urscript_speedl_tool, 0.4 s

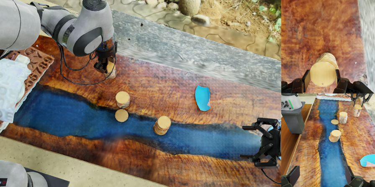R 317 784 193, -74 64 19, 25 0 97, 89. L -133 896 538, -1 100 1, 45 0 89, 52. Camera 978, 0 91 42, 100 0 0

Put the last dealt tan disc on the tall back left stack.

speedl(in_tool([0.000, 0.000, 0.000, 0.00, 0.00, 0.00]), a=5) # right
rq_move(0) # right
speedl(in_tool([-0.001, -0.001, 0.001, 0.00, 0.00, 0.00]), a=5) # left
rq_move(138) # left
